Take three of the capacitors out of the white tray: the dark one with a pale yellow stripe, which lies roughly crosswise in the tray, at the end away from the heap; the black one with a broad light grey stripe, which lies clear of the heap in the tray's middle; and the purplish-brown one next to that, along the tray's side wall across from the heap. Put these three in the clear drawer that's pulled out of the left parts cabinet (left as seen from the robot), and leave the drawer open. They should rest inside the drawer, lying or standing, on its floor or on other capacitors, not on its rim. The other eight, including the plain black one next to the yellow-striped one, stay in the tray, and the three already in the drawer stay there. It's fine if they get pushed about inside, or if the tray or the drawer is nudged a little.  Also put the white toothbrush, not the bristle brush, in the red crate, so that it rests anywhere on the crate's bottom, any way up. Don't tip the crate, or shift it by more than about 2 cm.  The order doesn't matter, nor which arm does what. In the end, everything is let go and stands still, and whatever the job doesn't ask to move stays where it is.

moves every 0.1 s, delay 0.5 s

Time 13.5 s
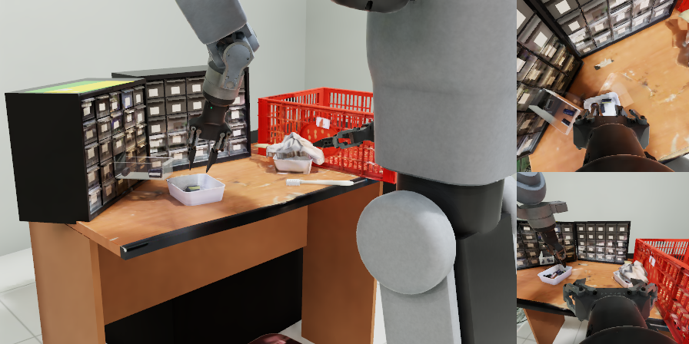C516 R538573574425531558561501579103e658550466 L466587564472593525594521528037e464466474

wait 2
L498506502502496499500
L496512504503492497500
L495516503501494498500
L494514504e496521499
L496512504e495520499
L498509501
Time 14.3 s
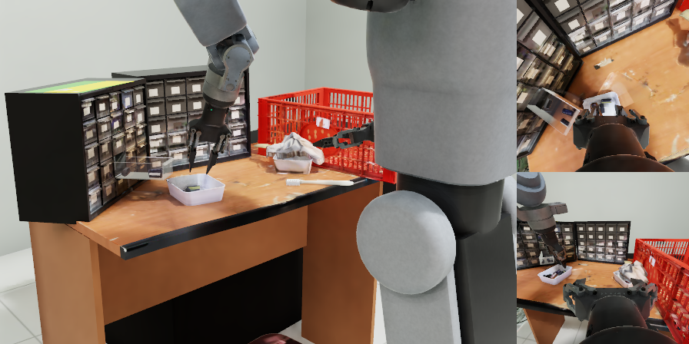C516 R538573574425531558561501579103e658550466 L465587565472592525593520529037e464467474

L497506502
L498506502
L500508501
L499508501
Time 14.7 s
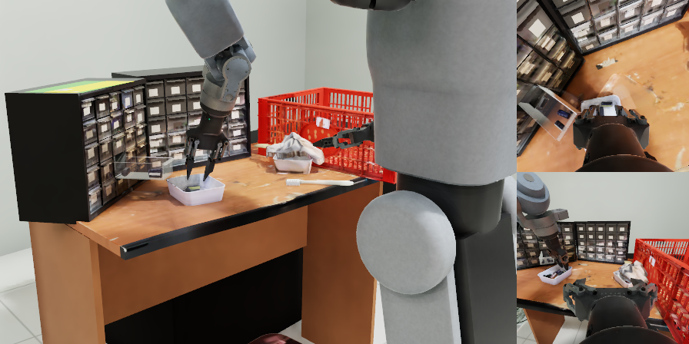C516 R538573574425531558561501579103e658550466 L464593566472592526592518535037e463473475

L498508501
L498507501e498510499
L500505500500500500463e498508498
L501503499500499499463
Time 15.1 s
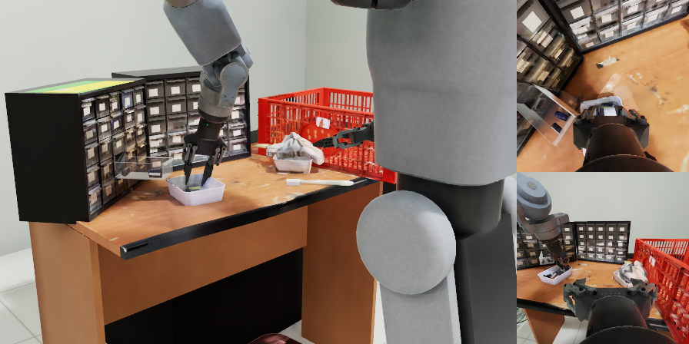C516 R538573574425531558561501579103e658550466 L462596567472593526592518536037e463477475

L500502497500499499470
L500502497500500499470
L501502498499500500470
L501502498
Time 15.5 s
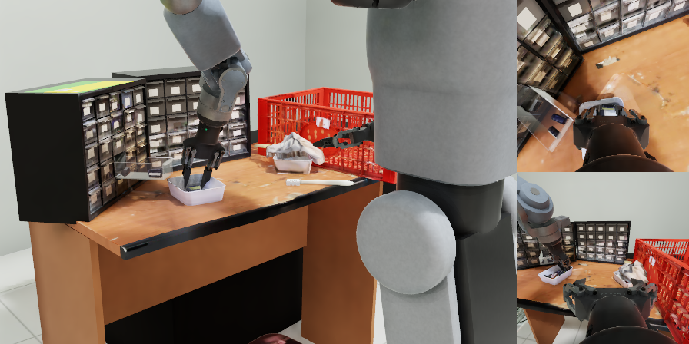C516 R538573574425531558561501579103e658550466 L462598568471592526592518536037e463479475

L501502498
L501502498
L501502498
L501502498
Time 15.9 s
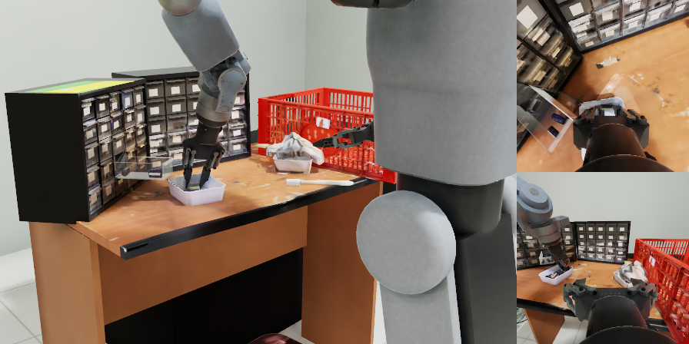C516 R538573574425531558561501579103e658550466 L461598568472592526591517537030e462480475

L501502498
L501502498
L501502498
L501502498
L504491495
L507480492
L508460494500503501490
L508447497499506501490
L502444501496511503490
L495446502493514505490e508461496
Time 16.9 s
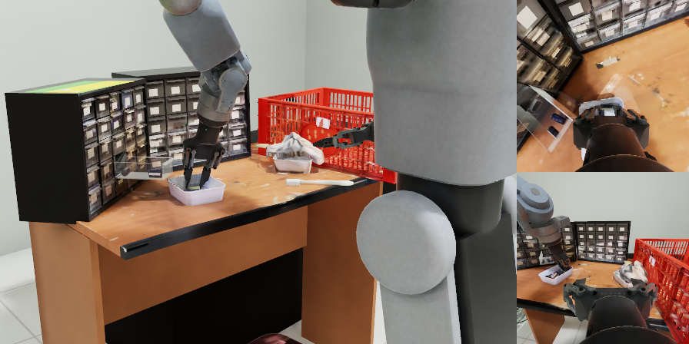C516 R538573574425531558561501579103e658550466 L462598568472593525591518537030e463479475

L482460500493514505490e528440507
L470473497494514505490
L467482494496508506490
L468488495497507505490
